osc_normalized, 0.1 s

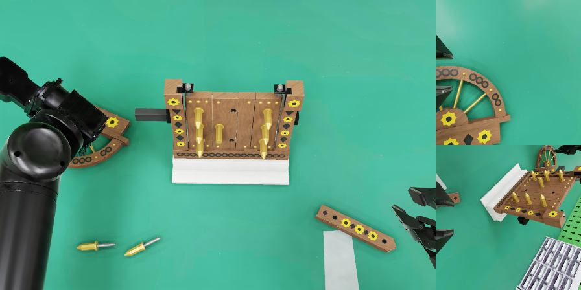R 423 -204 185, 68 45 -58, 65 -73 21, 27. L 586 348 58, 26 42 -87, 86 -50 1, 32. Camera 140 55 832, 50 0 -86, 1 -100 0

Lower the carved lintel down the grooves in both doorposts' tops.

[0.000, 0.000, 0.000, 0.000, 0.000, 0.000, 0.46, 0.004, 0.008, 0.000, 0.006, -0.006, 0.038, 0.40]
